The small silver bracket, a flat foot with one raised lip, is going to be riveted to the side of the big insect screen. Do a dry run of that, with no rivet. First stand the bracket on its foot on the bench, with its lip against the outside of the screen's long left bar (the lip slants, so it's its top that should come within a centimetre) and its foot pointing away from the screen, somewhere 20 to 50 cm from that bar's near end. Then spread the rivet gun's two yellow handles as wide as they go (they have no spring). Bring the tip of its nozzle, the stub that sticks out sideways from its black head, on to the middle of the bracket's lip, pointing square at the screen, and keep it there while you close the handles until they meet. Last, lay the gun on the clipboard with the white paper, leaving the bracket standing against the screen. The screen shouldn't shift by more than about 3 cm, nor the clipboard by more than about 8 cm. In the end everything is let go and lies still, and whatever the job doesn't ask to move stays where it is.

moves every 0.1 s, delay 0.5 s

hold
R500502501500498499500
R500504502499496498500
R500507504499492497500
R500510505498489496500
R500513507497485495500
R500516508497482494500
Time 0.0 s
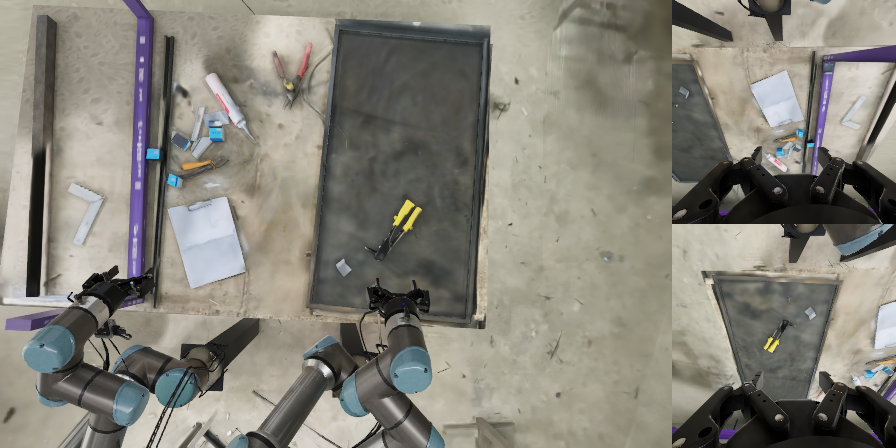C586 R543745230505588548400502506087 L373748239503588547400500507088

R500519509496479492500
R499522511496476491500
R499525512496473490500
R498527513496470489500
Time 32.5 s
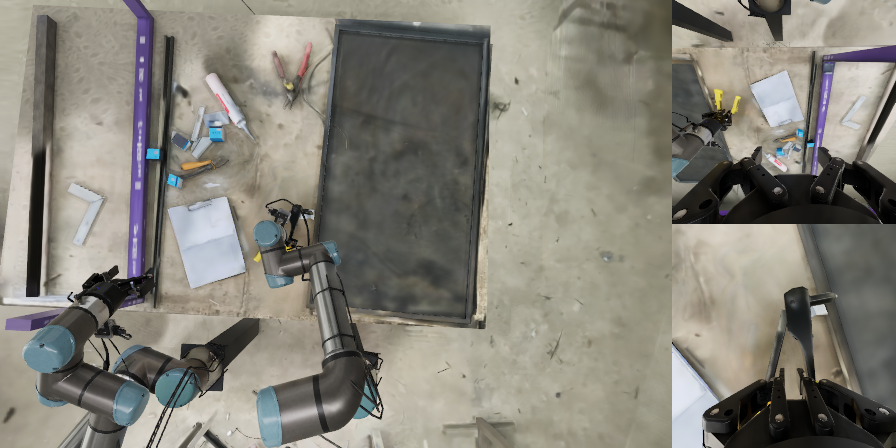C586 R455838262500600500593500463022 L373748239503588547400500507088

R498501498500498499518
R499501499500499500518
R499501499500500500518
R500501500500500500518
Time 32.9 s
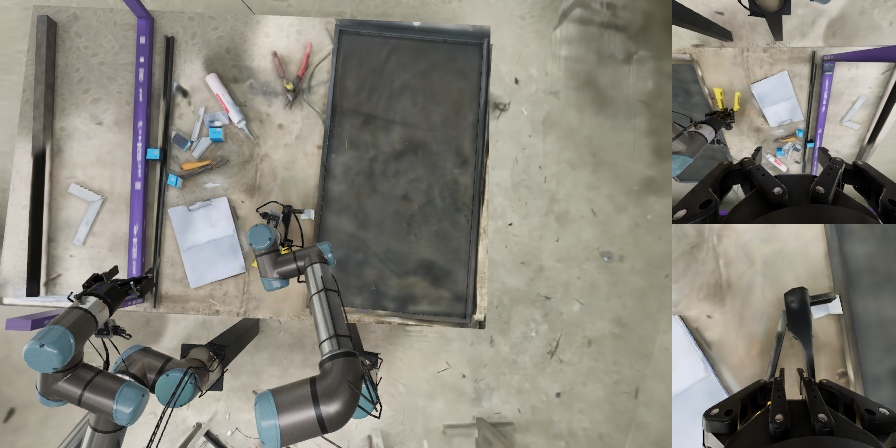C586 R451838260500600500597500475022 L373748239503588547400500507088

R500501499500500500518
R502506499500501500518
R504511500500501500518
R506516500500501500518
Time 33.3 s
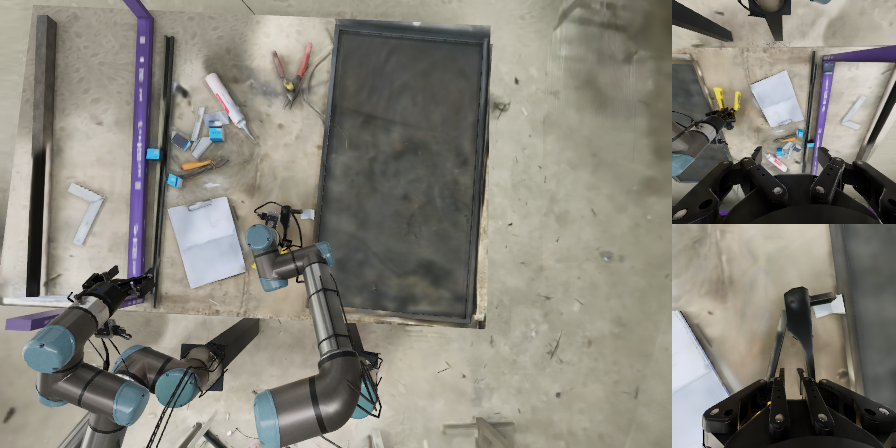C586 R451838260501600500597499477022 L373748239503588547400500507088

R508519500500501500518
R509521500500501500518
R510522500500501500518
R510522501500501500518
R511522501500501500518
R511518501500501500518
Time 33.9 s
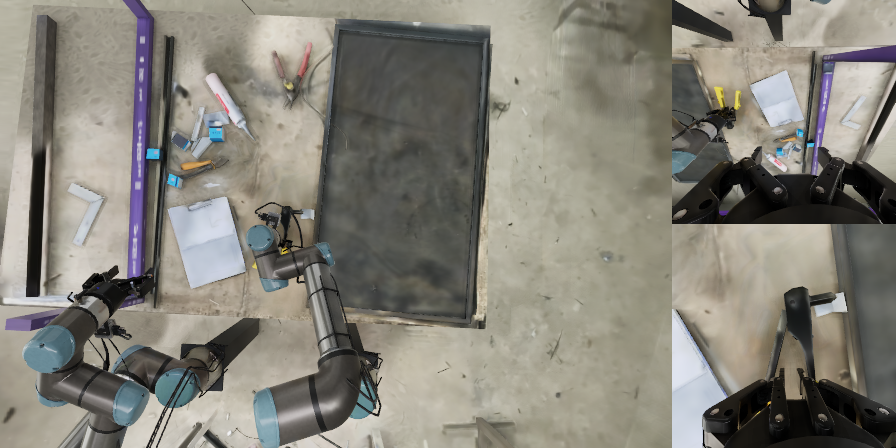C586 R451840259501600500597499476022 L373748239503588547400500507088

R512514500500500500518
R512509500500500500518
R512506500500500500518
R511503500500500500518
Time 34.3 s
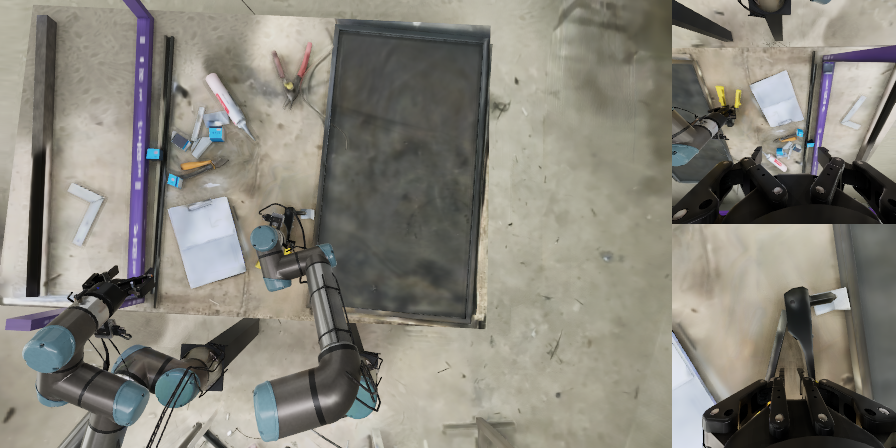C586 R453846259501600500597499476022 L373748239503588547400500507088

R510502500500500500518
R508501501500500500518
R507501501500501500518
R505500501500501500518
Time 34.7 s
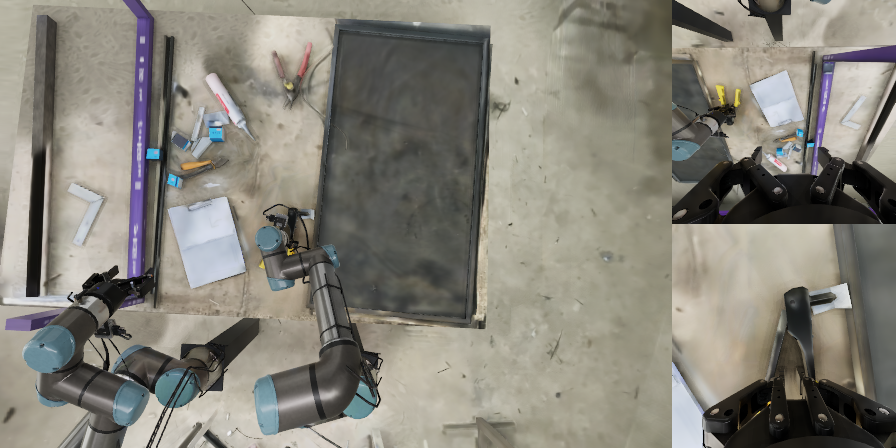C586 R456849259501600500597499476022 L373748239503588547400500507088

R503499501500501500518
R502499501500500500485
R502499500500500500485
R502499500500500500485
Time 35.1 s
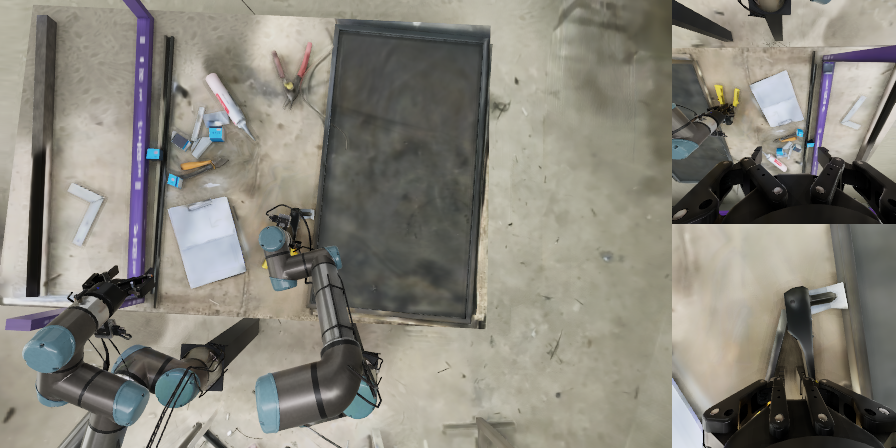C586 R458850259501600500597499476022 L373748239503588547400500507088

hold
hold
hold
hold
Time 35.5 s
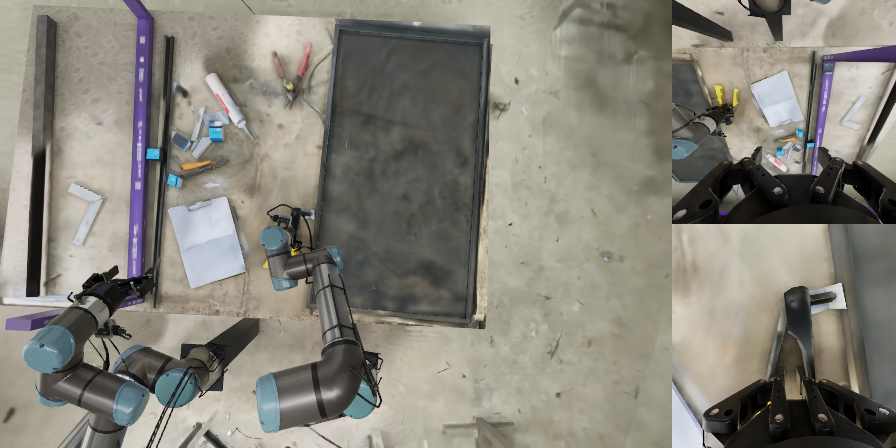C586 R459850259501600500597499475022 L373748239503588547400500507088

hold
hold
hold
hold
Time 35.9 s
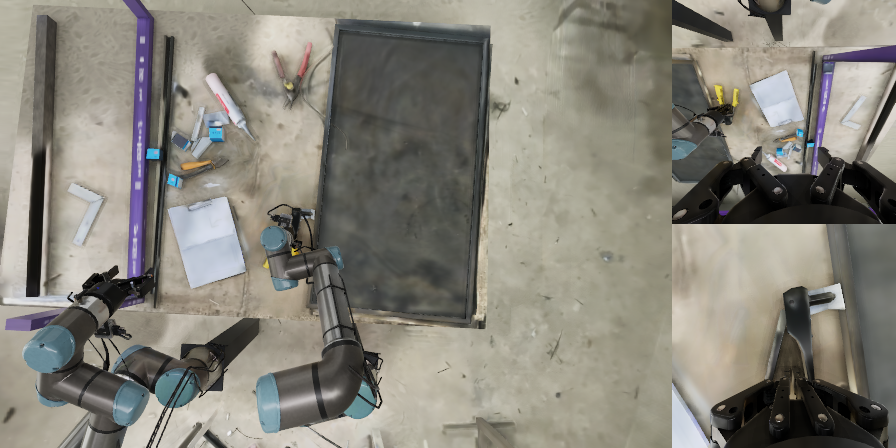C586 R459850259501600500597499475007 L373748239503588547400500507088

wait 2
R499491500
R499482500
R500480502500499500514
R500481504500498500514
R500486505500498500531
R500490505500497500531
R500494505500498500521
R501496505500498500534
R501497505501498500522
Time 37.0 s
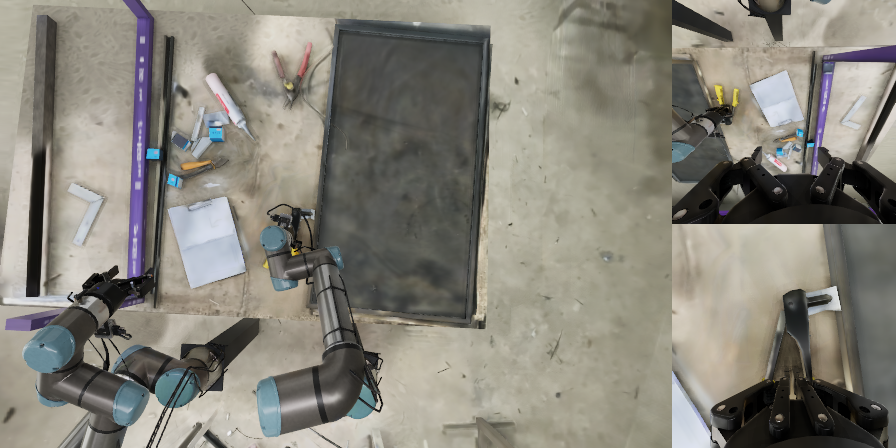C586 R459847259501600500597499476007 L373748239503588547400500507088

R501497505501497501517
R501498504500498501517
R500498504500498501522
R500498504500498500516
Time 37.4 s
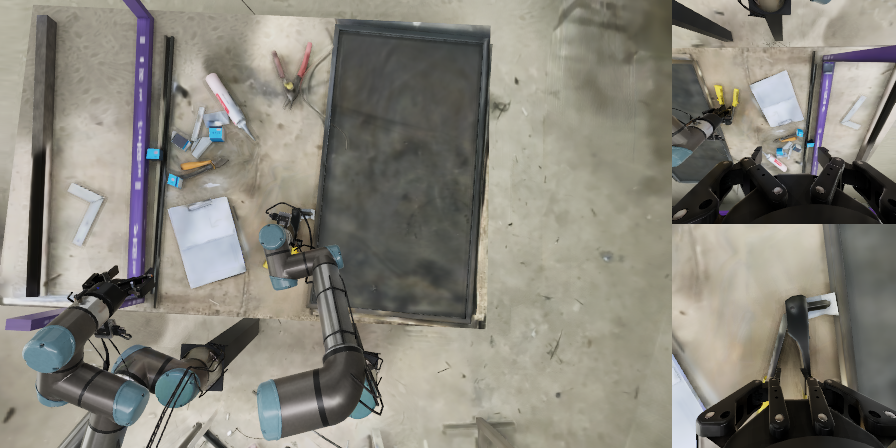C586 R459845260501600499597499478036 L373748239503588547400500507088

R500498504500498500516
R500499504500498500516
R500499504500498500521
R501499504500498500517
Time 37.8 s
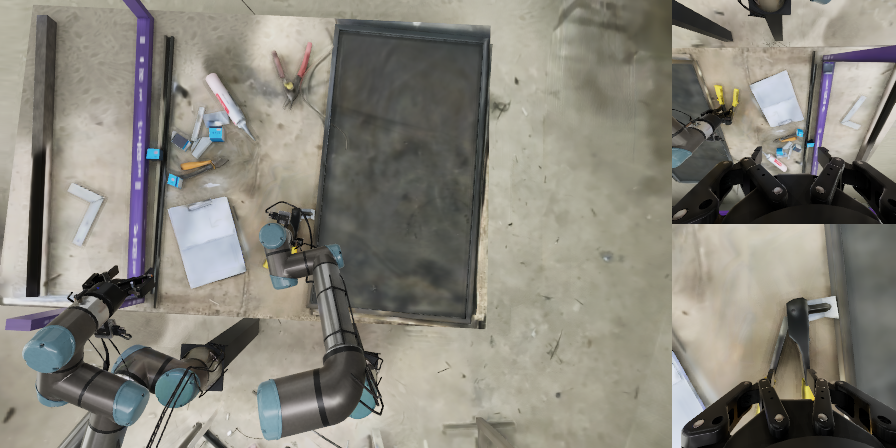C586 R459844261500600500598500479055 L373748239503588547400500507088

R501499504500498500517
R501499503500498500517
R501500503500499500505
hold
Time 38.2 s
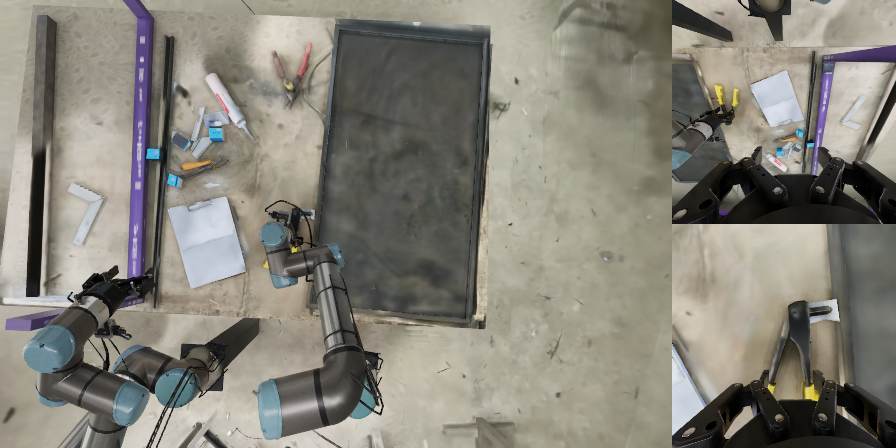C586 R459844261500600500598500481072 L373748239503588547400500507088

hold
hold
hold
hold
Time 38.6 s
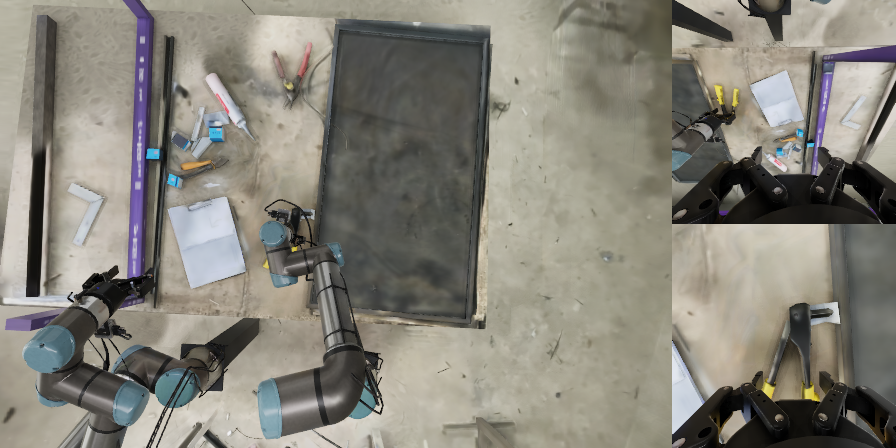C586 R459843262500600500599500483088 L373748239503588547400500507088

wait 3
R499505499500498500500
R499509500
R499509500
R499512499500497500500
R500513499500496500500
R500513499500496500500
R500512499
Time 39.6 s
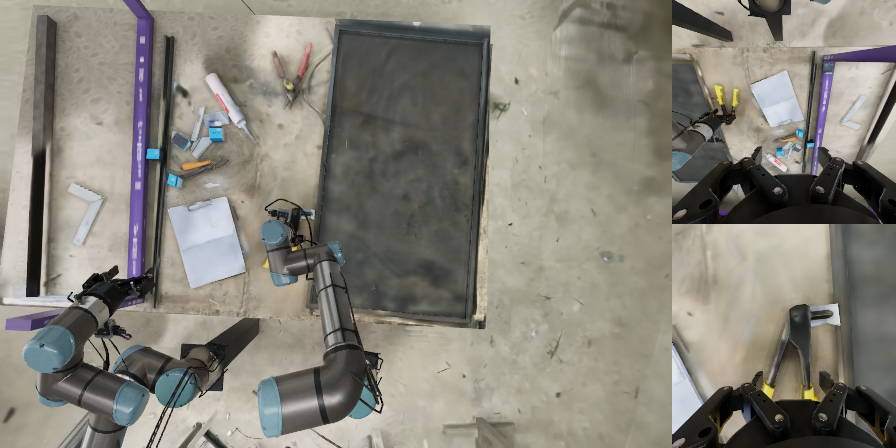C586 R459844263500600500599500483088 L373748239503588547400500507088

R500512499
R500509499500499500492
R500506499500500500492
R502504499500500500484
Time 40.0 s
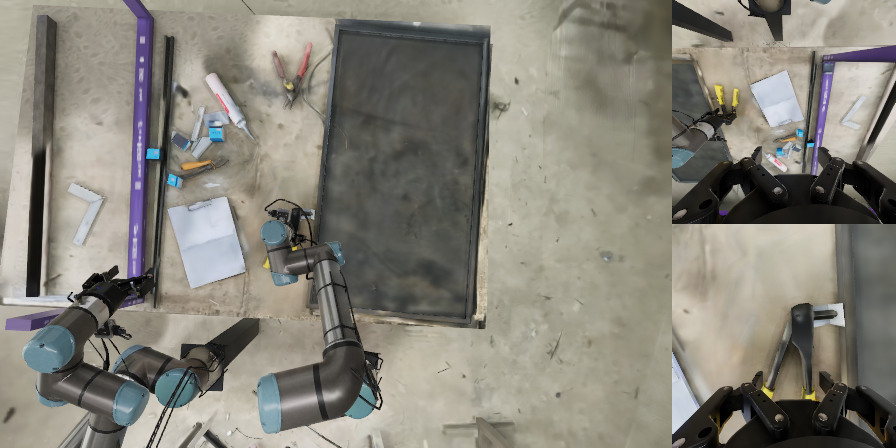C586 R459846263500600500599500486088 L373748239503588547400500507088

R504502499500500500484
R506501499500500500482
R507501499500500500484
R507500499500500500482
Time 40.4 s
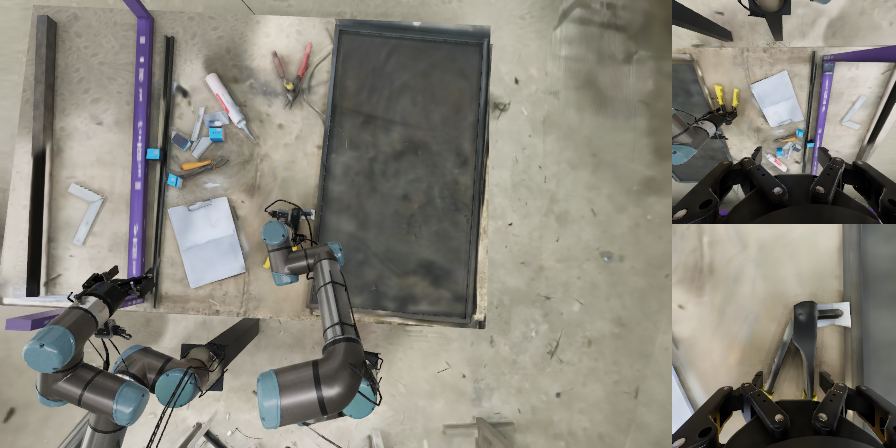C586 R459849263500600500599500488088 L373748239503588547400500507088

R507499499500500500484
R506499499500500500489
R506499499500500500484
R506499499500500500490
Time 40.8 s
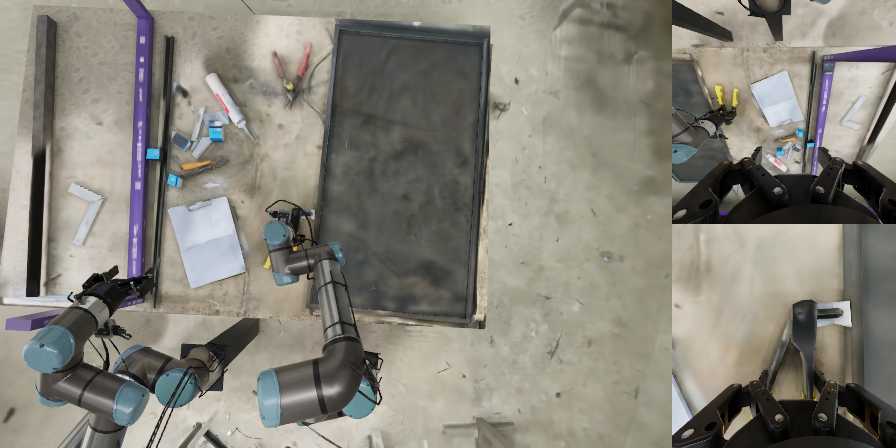C586 R460850263500600500599500488073 L373748239503588547400500507088

R506499499500500500491
R504499499500500500492
R504500499500500500490
R504500499500500500492
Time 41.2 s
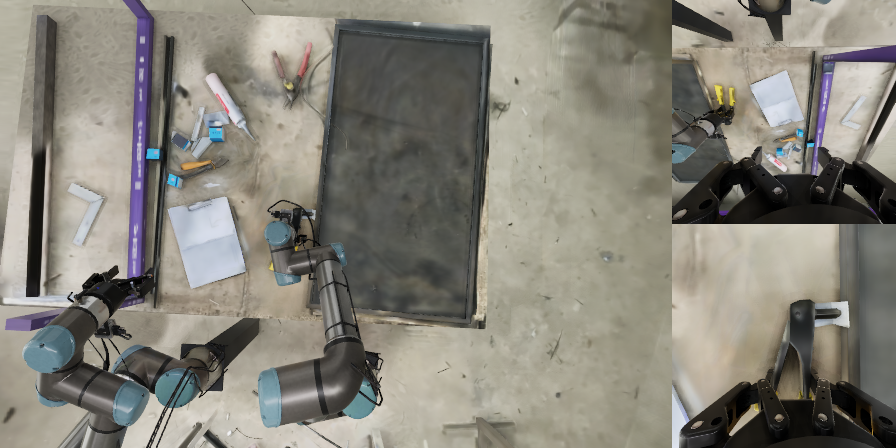C586 R462850263500600500599500488057 L373748239503588547400500507088

R504500499500500500492
R504499499500500500492
R504499499501500500489
R504499499501500500492
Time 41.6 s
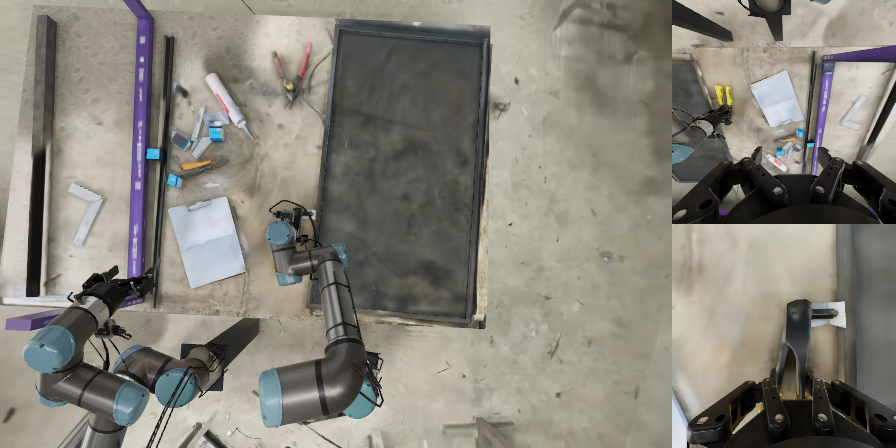C586 R463850262500600499599500488048 L373748239503588547400500507088

R504499500501500500492
R504499500500500500492
R504499500
R504499500500500500492
